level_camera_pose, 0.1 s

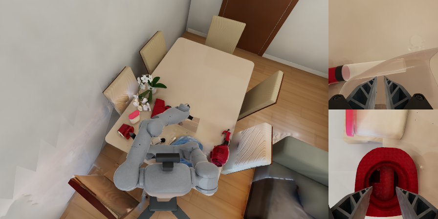R -237 1326 541, -65 33 69, 30 94 -17, 31. L 202 1280 683, 20 91 37, 86 1 -51, 9. Camera 1389, 2 86 50, 100 -2 0
R441832385435533569530594483031 L550820421520591537586501449009

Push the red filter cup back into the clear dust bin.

R439833387434533568530594484031 L550823417520592533586500448010
